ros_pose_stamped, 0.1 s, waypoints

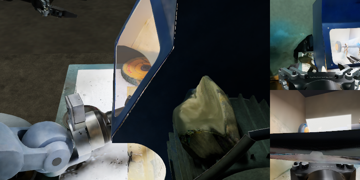R 529 -21 107, 93 35 10, 35 -94 -1, 25. L 305 212 220, 96 -13 -24, -14 -99 -1, 103. Camera 413 -590 546, 2 81 -59, 100 -3 0
right_pose: {position: {x: 0.5291, y: -0.0211, z: 0.1068}, orientation: {x: -0.659, y: -0.118, z: -0.730, w: 0.135}}
right_gripper: {position: 0.0247}
left_pose: {position: {x: 0.3050, y: 0.2121, z: 0.2196}, orientation: {x: 0.786, y: -0.059, z: 0.614, w: 0.037}}
left_gripper: {position: 0.1034}

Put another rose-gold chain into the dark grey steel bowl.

right_pose: {position: {x: 0.5445, y: -0.0163, z: 0.1080}, orientation: {x: -0.660, y: -0.120, z: -0.729, w: 0.134}}
right_gripper: {position: 0.0255}
